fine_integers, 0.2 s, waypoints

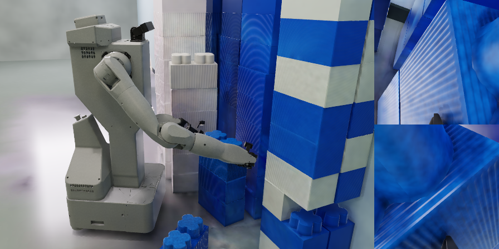R 665 -41 428, -16 87 -46, 95 2 -30, 0. L 459 198 437, 79 14 -60, 46 -79 41, 0. Camera 532 -1753 1268, -9 93 -34, 100 10 0
66508,-4094,42839,-16142,-13694,-6359,0,45942,19801,43653,25008,9501,13133,0

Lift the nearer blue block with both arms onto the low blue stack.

67642,-6079,42576,-16382,-13501,-6416,0,44692,21119,43377,25451,9772,14302,0
